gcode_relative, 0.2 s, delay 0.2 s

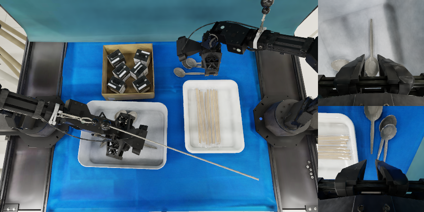R 210 -178 100, 1 -8 -100, 100 0 1, 20. L -77 114 65, -9 -33 -94, -96 27 0, 28. Camera -157 6 832, 26 1 -96, 0 -100 -1

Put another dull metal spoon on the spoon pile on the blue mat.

T1 G91 G1 X0.0 Y0.0 Z0.0 A0.0 B0.0 C0.0 S20.1
T2 G91 G1 X-0.4 Y-2.2 Z-5.7 A0.0 B0.0 C0.0 S28.0
